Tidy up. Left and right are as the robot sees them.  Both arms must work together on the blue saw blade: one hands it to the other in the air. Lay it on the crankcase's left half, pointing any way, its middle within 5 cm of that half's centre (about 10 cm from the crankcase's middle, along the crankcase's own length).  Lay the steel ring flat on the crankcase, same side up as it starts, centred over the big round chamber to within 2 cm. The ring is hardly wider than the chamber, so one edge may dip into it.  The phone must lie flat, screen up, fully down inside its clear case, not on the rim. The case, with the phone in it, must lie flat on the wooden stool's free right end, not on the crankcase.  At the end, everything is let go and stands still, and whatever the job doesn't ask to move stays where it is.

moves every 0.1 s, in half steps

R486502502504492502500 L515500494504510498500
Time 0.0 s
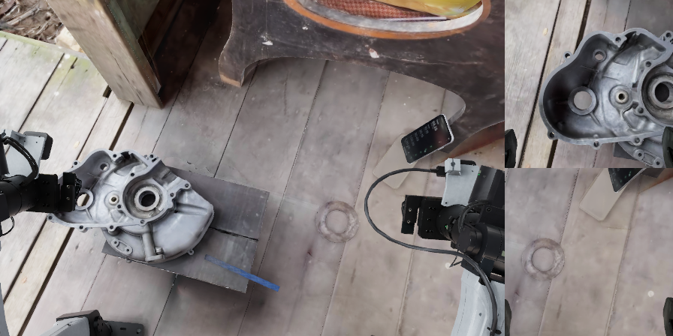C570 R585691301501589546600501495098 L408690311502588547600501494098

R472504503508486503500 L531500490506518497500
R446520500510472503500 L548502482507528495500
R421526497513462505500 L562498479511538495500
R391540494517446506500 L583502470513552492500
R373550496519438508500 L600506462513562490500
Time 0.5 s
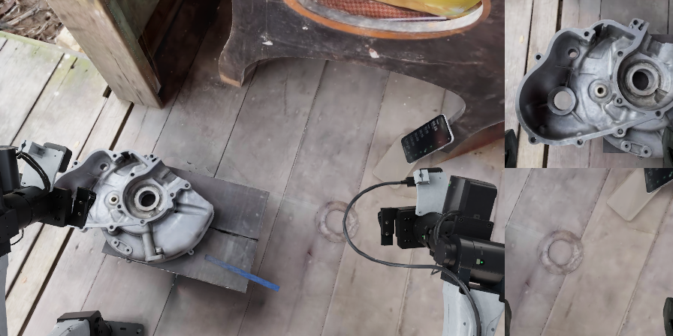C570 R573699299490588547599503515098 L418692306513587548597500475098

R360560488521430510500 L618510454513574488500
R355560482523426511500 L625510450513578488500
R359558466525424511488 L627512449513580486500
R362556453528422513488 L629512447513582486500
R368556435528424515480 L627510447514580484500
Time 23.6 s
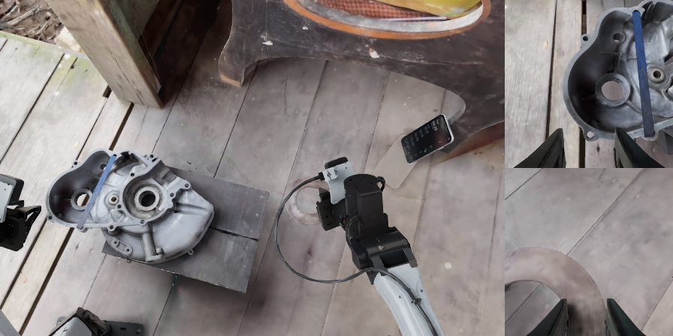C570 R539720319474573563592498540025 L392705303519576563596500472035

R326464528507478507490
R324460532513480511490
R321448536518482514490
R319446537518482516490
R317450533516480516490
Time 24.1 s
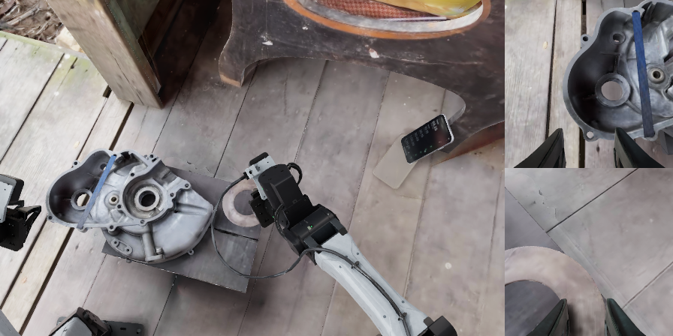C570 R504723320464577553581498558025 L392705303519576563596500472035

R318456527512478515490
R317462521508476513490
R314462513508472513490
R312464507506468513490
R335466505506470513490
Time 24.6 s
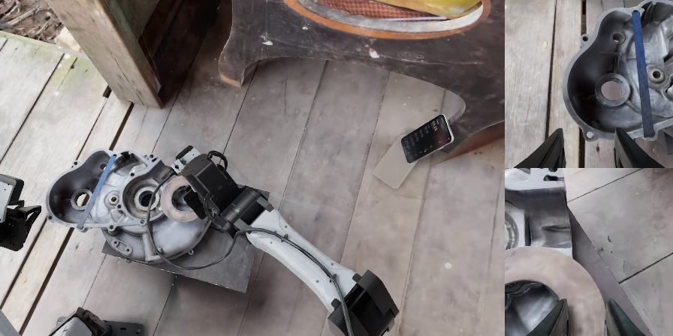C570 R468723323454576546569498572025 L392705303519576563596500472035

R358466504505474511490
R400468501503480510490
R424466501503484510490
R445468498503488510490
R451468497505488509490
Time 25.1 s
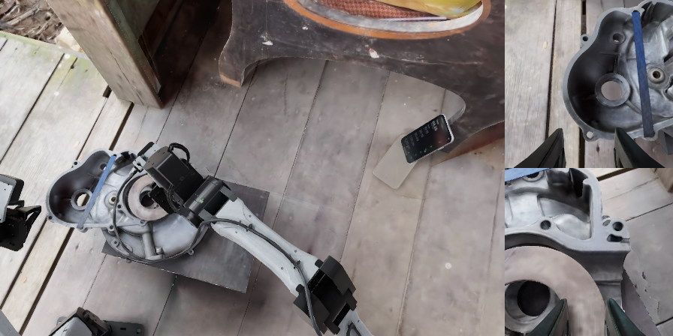C570 R452723324450576540562499579025 L392705303519576563596500472035

R464462504508494513490
R475454511510498515490
R481454510510500515490
R481454508510500515490
R481454508510500515490
R481454508510500515490
R479454508510498515490
R479454508510498515490
R479454508510498515490
R479454508510498515490
R479454508510500515490
R479454508510500515490
R479454508510498515490
R479454508510498515490
R479454508510498515490
R500500500500500500490
hold
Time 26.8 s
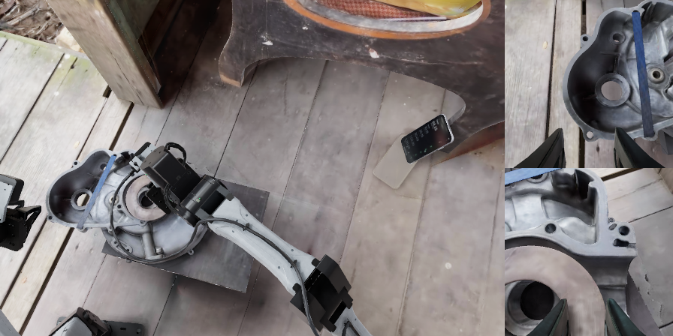C570 R451724324450577540561499579025 L392705303519576563596500472035

hold
R493492505
R491488507505500506490
R489488507505500506490
R489488507505500506490
R481484508507498511490
R465476508512498519490
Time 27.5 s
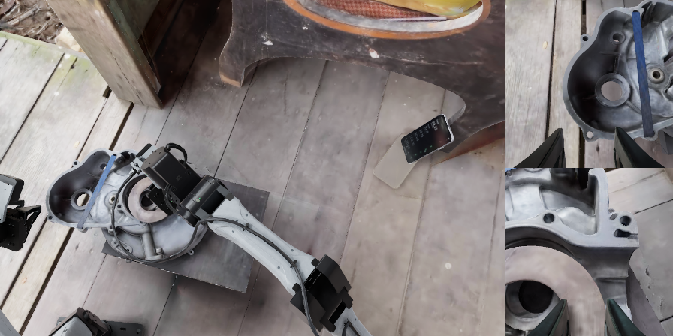C570 R452725324451578539561499579025 L392705303519576563596500472035

R458472507514496521490
R462466504512498521490
R470466499510496515490
R478466499508498513490
R478468499508496513490
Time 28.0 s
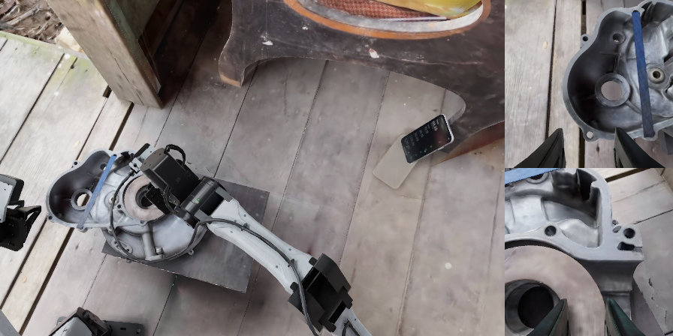C570 R450726325448576540561499579025 L392705303519576563596500472035

R478468499507498511490
R478466499507498511490
R478468499507498511490
R478466499508496513490
R478466499508496513490
R478468499507498511490
R478468499507498511490
R478466499507498511490
R478466499508496513490
R478466499508496513490
R484466500510498513490
R490464503510498515490
R496468502510498515490
R502474504510498513490
R502480504507498511490
R502486500507498507490
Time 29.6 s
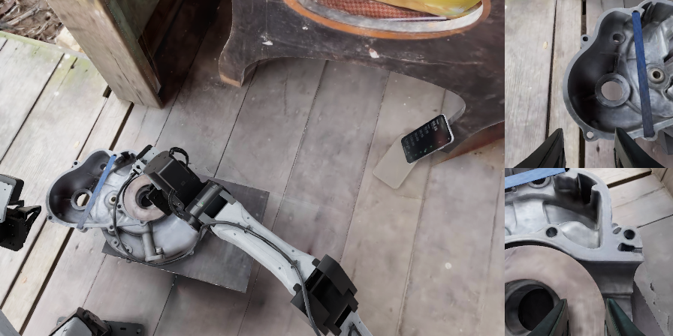C570 R450726325445572542561500579025 L392705303519576563596500472035

R500490498505498506490
R500494496505498506490
R502500496502498502490
R500504496
R502502496500498498528
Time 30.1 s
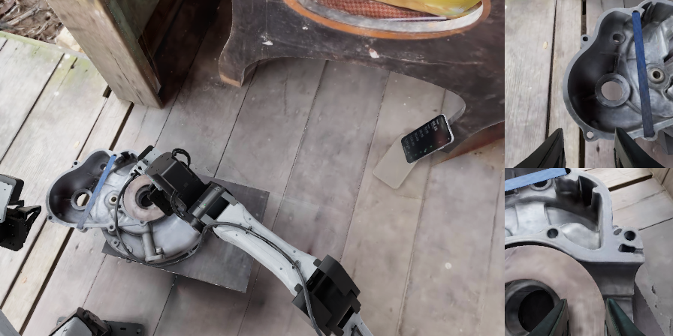C570 R450726325443571542560501580028 L392705303519576563596500472035

R502502498500500498528
R502500498502500498519
R500498500
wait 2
R500486500
R502476500500500498500
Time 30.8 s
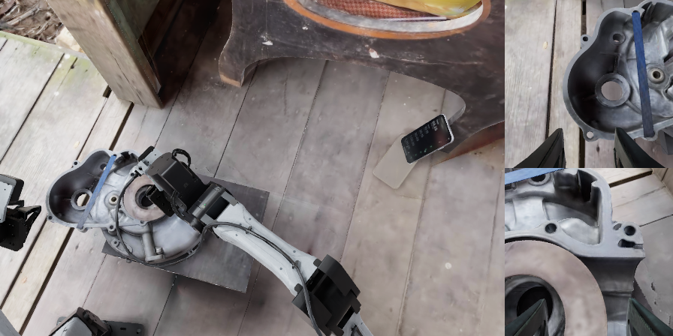C570 R451727324445572542561500580051 L392705303519576563596500472035

R500460500
R496442502
R494444503
R498464500
R500486500
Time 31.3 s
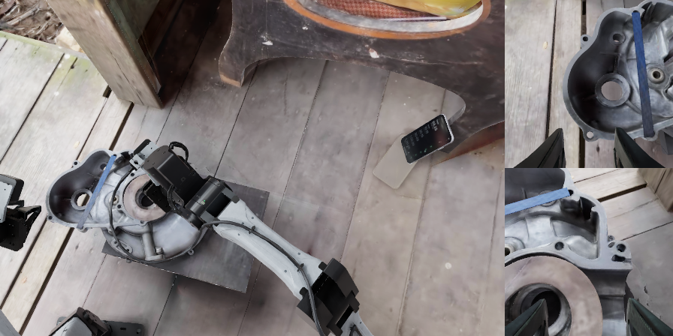C570 R450718324444572542561500580051 L392705303519576563596500472035

R498494500502500500500
R496494502
R494492503
R494492503
R494492503
R494492503
R494492503
R494492503
R494492503
R494492503
R494494503
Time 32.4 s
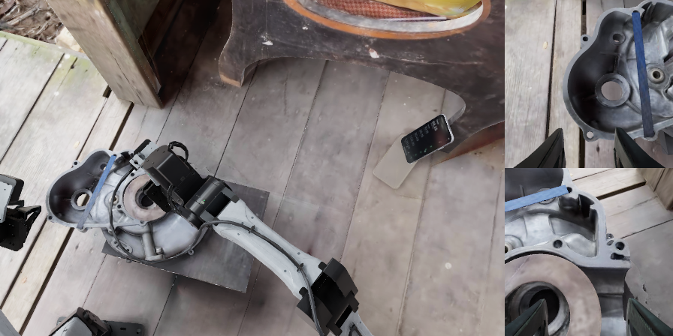C570 R451718324445572542561500579051 L392705303519576563596500472035

R494494501
R496496500
R498498498
R498498498
R498498498
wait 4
R511490489498498498500
R524482479496498496500
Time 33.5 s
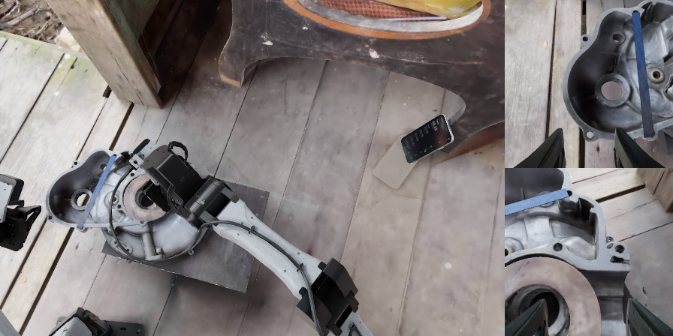C570 R450719325445572543561500580051 L392705303519576563596500472035

R551464484500510498500
R575440489502520500500
R593422508511536507510
R602412527518550514510
R623434538518566514516
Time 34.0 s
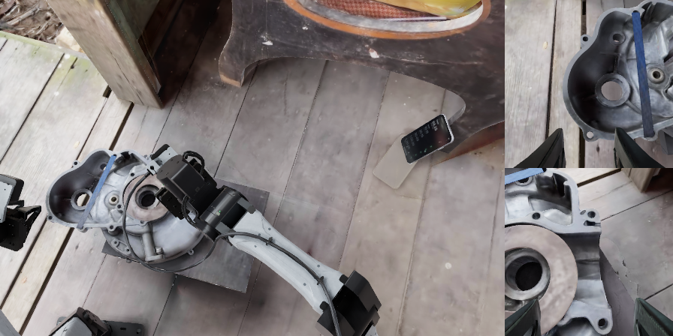C570 R463715322453572551570496571063 L392705303519576563596500472035

R645452554518580514510
R664464560517590512515
R672462561519594512510
R679466552519594508514
R686472541518594502509
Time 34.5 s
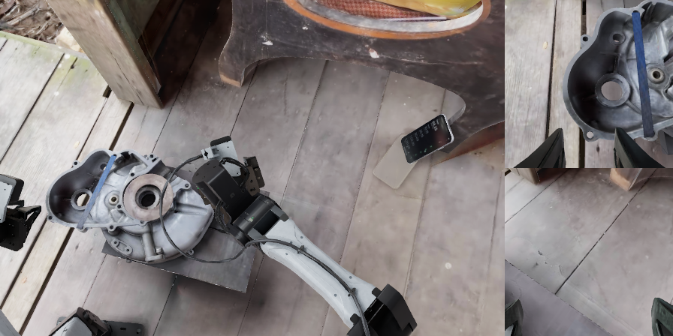C570 R488715329481568570594491534083 L392705303519576563596500472035

R689478537518596502511
R691484533518596502506
R691504533516596498507
R691522531515594494500
R686516529518594496500
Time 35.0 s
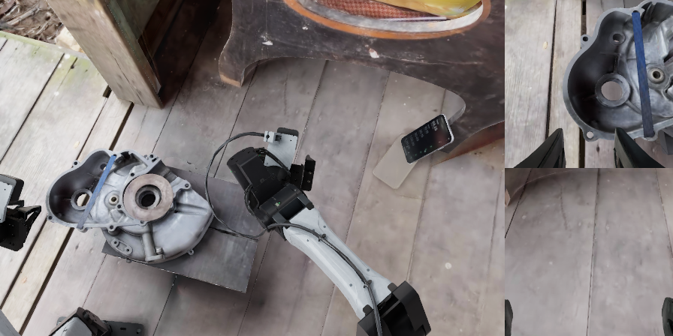C570 R524717338527561574596489473096 L392705303519576563596500472035

R683514530520594496500
R682518526520592496500
R682512524520592496500
R671506519522586496500
R661504514520580496500
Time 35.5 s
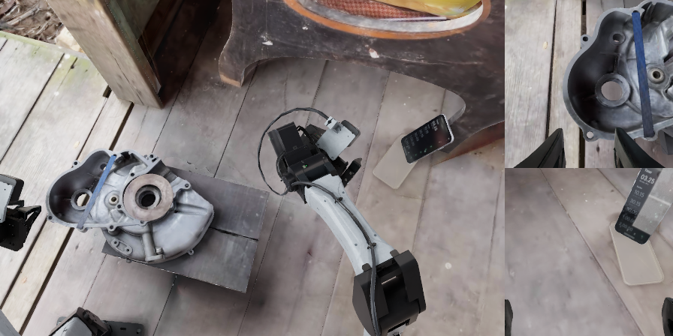C570 R556724345564555553567493426096 L392705303519576563596500472035

R633506505515568494500
R613504499511558493500
R582498493509542491500
R561494489505530491500
R535488486503518494500
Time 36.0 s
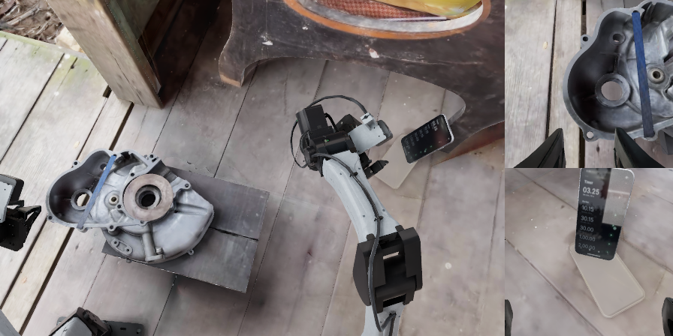C570 R572727347577552536543499410096 L392705303519576563596500472035

R517484490504510498500
R509484491502506498500
R511486491500506496500
R513486490500506496500
R513486490500506496500
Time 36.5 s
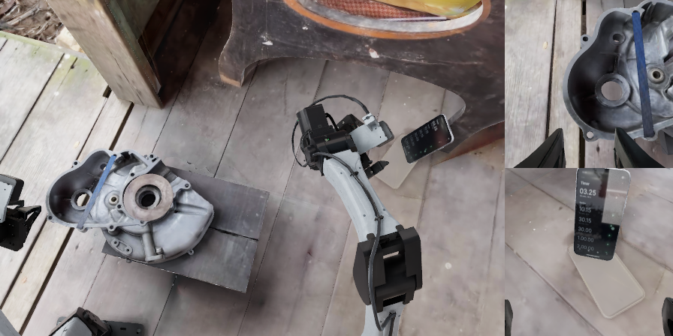C570 R572727347577552536542500409096 L392705303519576563596500472035

R513486490500506496500
R513486490500506496500
R513486490500504496500
R513486492499504494500
R513486490497504494500
R515486490497504494500
R515486490497504494500
R515486490497504494500
R513486490497504494500
R528502497497508488500
R542518501496510480500
R572530514499518470500
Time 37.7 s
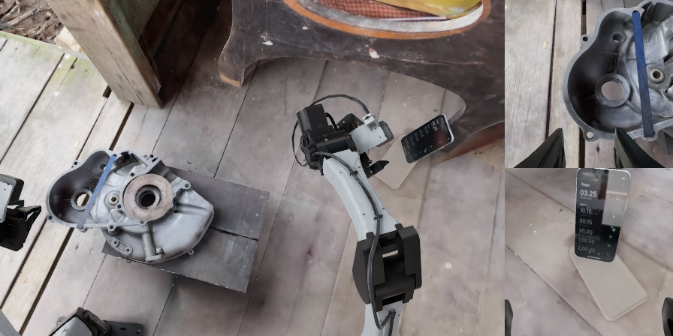C570 R574728348579550536541501409096 L392705303519576563596500472035

R595538523502522462500
R622542532505528455500
R633540537508532449500
R615524535511528452500
R594514528509524459500
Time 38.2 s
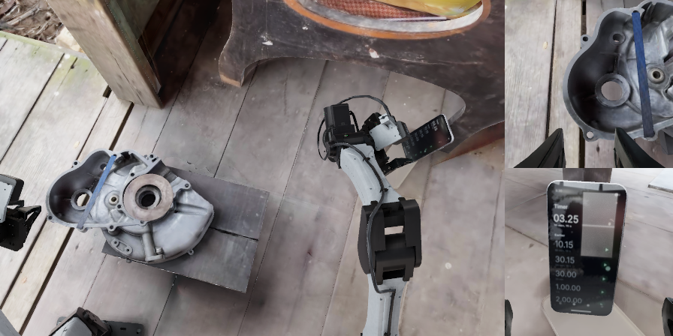C570 R595740355592531523526497403096 L392705303519576563596500472035

R569496520508516467500
R558490514507514473500
R549494508502512480500
R549500507500510484500
R547508505497508488500
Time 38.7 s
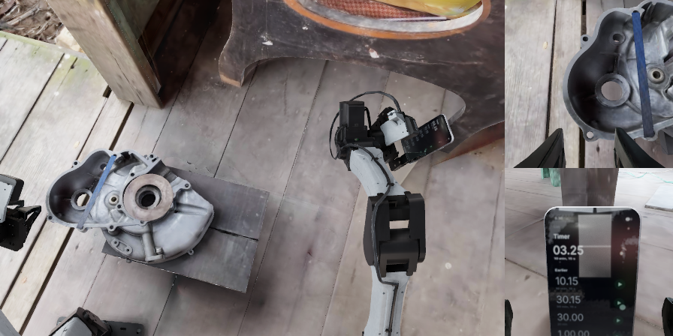C570 R603740360596519521521500402096 L392705303519576563596500472035

R549514503495506493500
R543514507496504496500
R537516508496500498500
R535518508
R537520506494498501500
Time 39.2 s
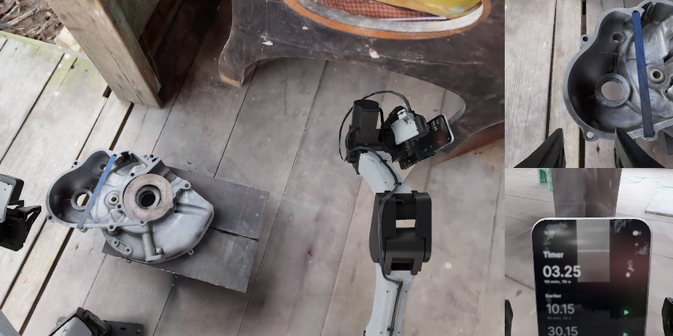C570 R610741361596517520520500402096 L392705303519576563596500472035

R535518506494500501500
R533518504494500501500
R521500504498502500500
R510480503500502498500
R506480501
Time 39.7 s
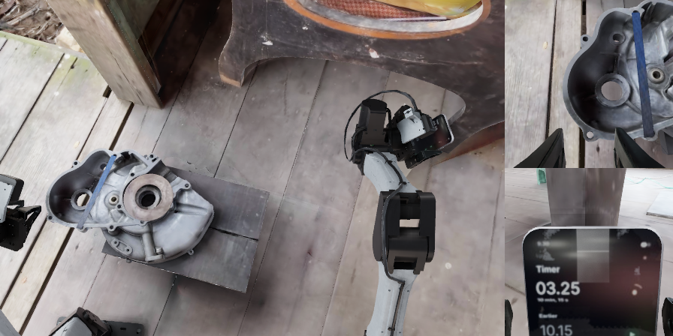C570 R613741362597517520520500402096 L392705303519576563596500472035

R506482503
R508482501
R508482501
R508482501
R508482501
R508482501
R508482501
R508482501
R508482501
R508482501
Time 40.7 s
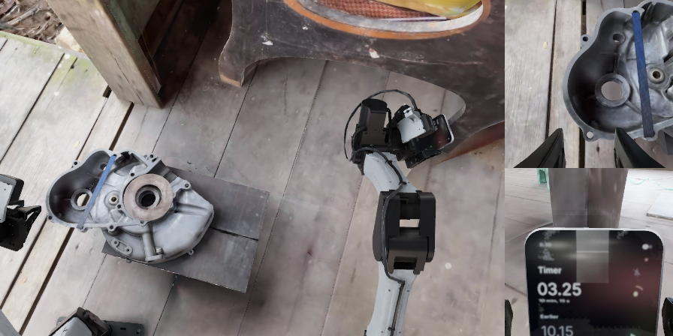C570 R613741362597517520520499402096 L392705303519576563596500472035

R506484501
R506486499
R506490497
R506490497
R506490497
R506490497
R506490497
R506490497
R506490497
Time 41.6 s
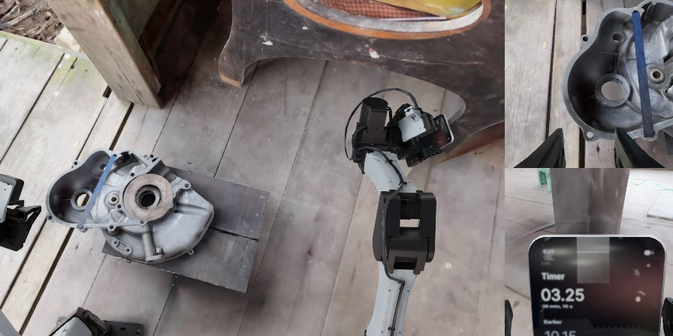C570 R613740362597517520520500402096 L392705303519576563596500472035

R504490498
R502492498
R500492498
R500492500
R500492500
R500492500
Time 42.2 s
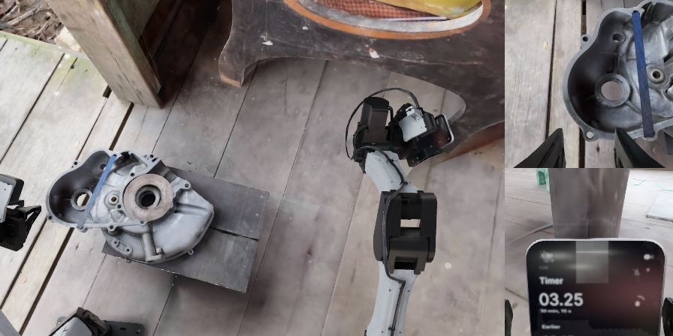C570 R614740362597517520520499402096 L392705303519576563596500472035

R500494498
R500494498
R500494498
R500494498
R500494498
R501498494
R501500490
R501500490
R501502490
R501500492500500500460
R501498494500500500460
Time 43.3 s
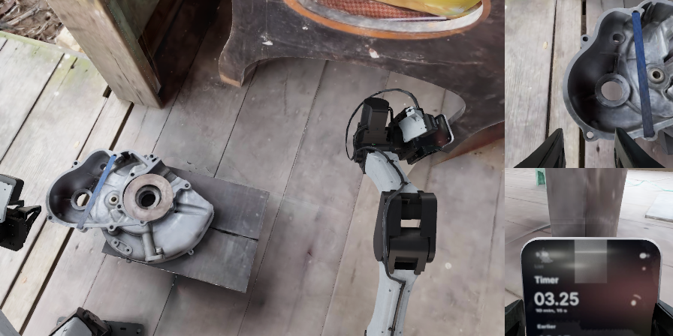C570 R614740362597516519520499402076 L392705303519576563596500472035

R501498494500500500460
R500498496500498500460
R500500496500498500460
R500500496500498500460
R499500494
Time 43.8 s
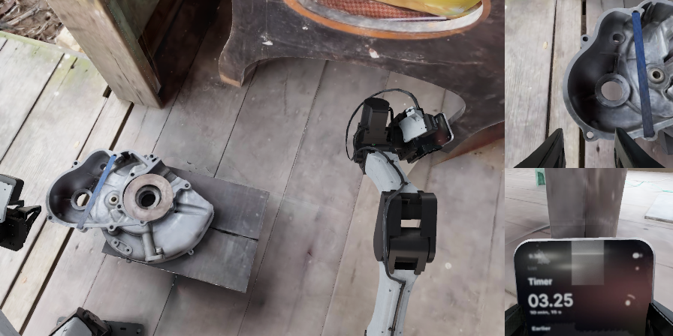C570 R614740362597516519520499402073 L392705303519576563596500472035

R499500494
R495476494504500502490
R489452495506500499490
R478442499505494506490
R464434504507488509490
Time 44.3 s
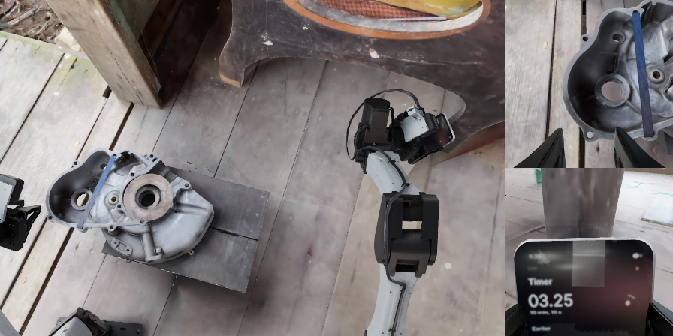C570 R614738360597517519520495402073 L392705303519576563596500472035

R455448497504480518490
R441470493499472522490
R443488492495466525490
R451506492489464525490
R464516498491464527490
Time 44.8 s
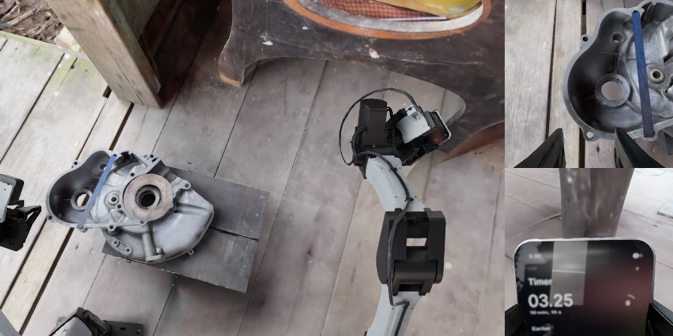C570 R607732358590529532535495406073 L392705303519576563596500472035

R472514503493464527490
R476510505495464529490
R479504506497464528490
R476506503495462531490
R476512499493460531490
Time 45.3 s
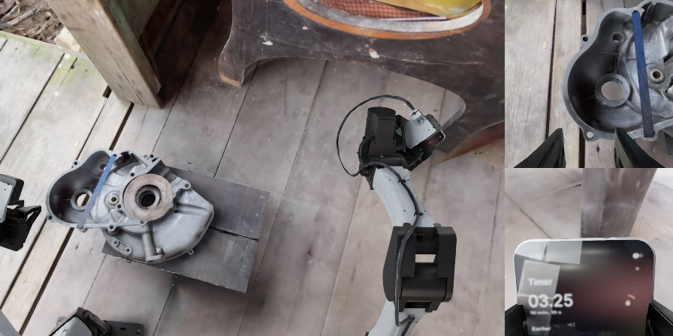C570 R604735357576546545553496415073 L392705303519576563596500472035

R472516501491458531490
R470516503493458529490
R471512507495460529490
R473510507497462527490
R477508511499464526490
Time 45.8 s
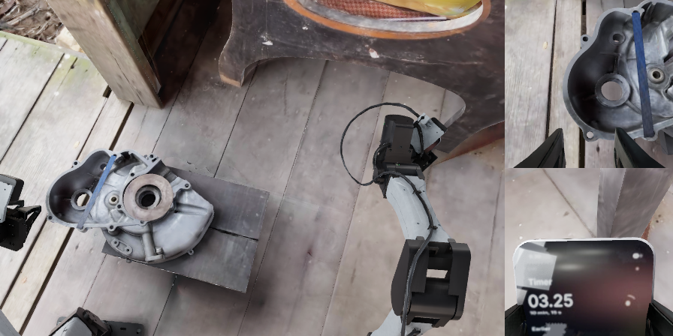C570 R602739355558561554569500427073 L392705303519576563596500472035

R481508510499466526490
R489518513499468524490
R498526516499468522490
R496524519500472518490
R494522521500476516490
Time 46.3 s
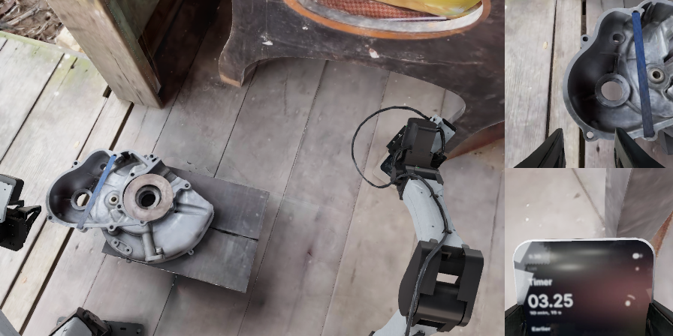C570 R605742355542569558577506436073 L392705303519576563596500472035

R487506524507484509490
R483490528513490505490
R483488528512492503490
R487488526512494503490
R489490525512494503490
R489490525512494503490
R489490525512494503490
R489490525512494503490
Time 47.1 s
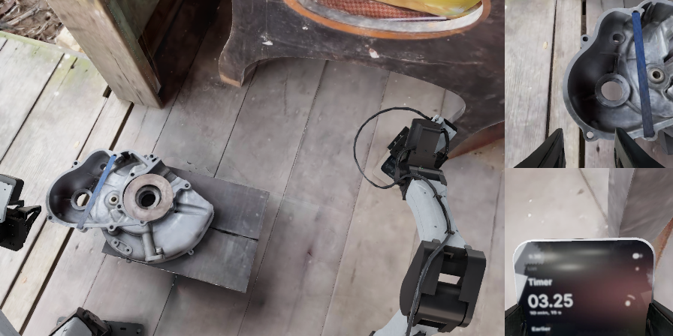C570 R605742355540570559578508438073 L392705303519576563596500472035

R489488525512494503490
R491490523510494503490
R494494517508496503490
R495498513506496501490
R495498513
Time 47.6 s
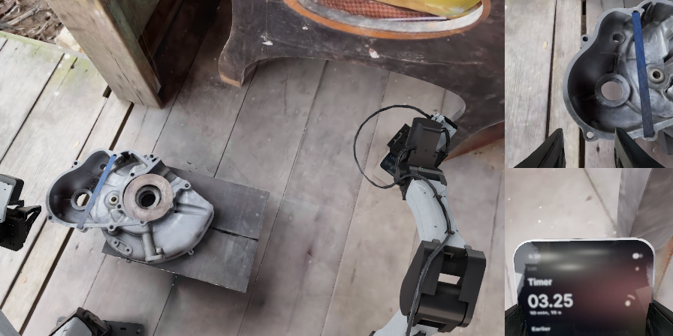C570 R604741357538569562579510440073 L392705303519576563596500472035

R495500511
R495500509
R497500508
R497502508
R497502508
R495502509
R495502509
R495502509
R497502508
R497502508
R497502506
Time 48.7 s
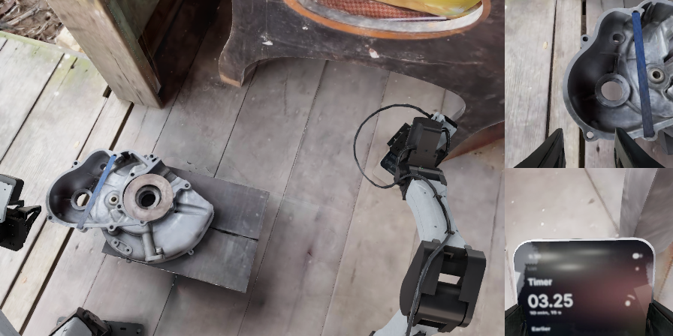C570 R604741358538568563580511441073 L392705303519576563596500472035

R497504506
R496504504
R498504504
R498504504
R498504504
R496504504
R498524504500502500509
R500544502
R500556500498506500500
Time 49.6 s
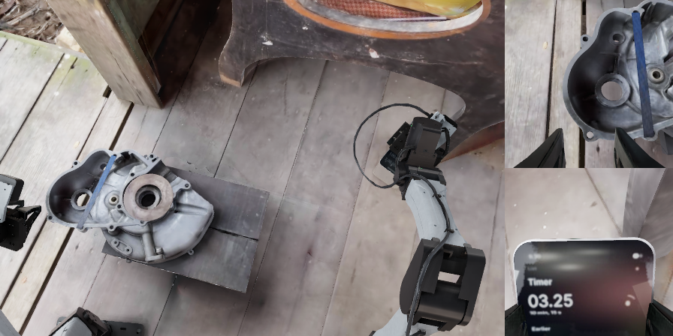C570 R604742359538567564580512441073 L392705303519576563596500472035

R499564494496506500500
R500558496498506500500
R498548498502506498500
R502538500502506500500
R506534499502506500500
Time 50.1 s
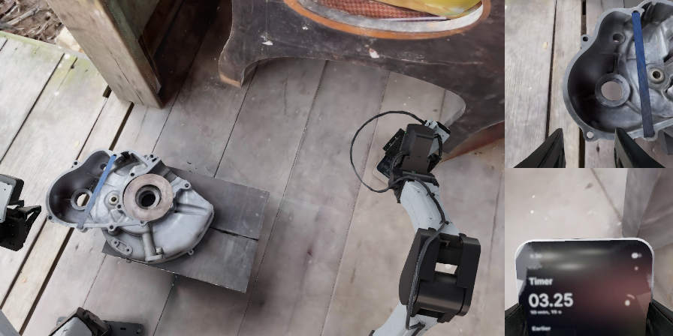C570 R604750358538567563579511440073 L392705303519576563596500472035

R508540497
R509544493498502502500
R509550491
R505552489494498505500
R507550487490500499500
